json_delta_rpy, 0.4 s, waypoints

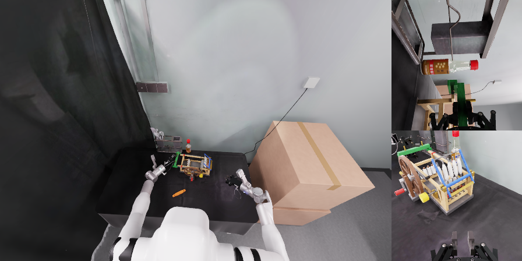R 504 -259 127, 63 65 -42, 72 -70 0, 17. L 669 163 109, 79 -62 0, 0 0 100, 14. Camera -54 -29 1213, 69 3 -73, 7 -100 3

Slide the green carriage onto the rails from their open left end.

{"right": {"position": {"x": 0.1, "y": -0.3, "z": 0.1}, "rotation": {"roll": 0.0, "pitch": 0.0, "yaw": -0.1}}, "left": {"position": {"x": -1.8, "y": -9.8, "z": 0.1}, "rotation": {"roll": 0.1, "pitch": 0.2, "yaw": -0.1}, "grip": 0.00}}
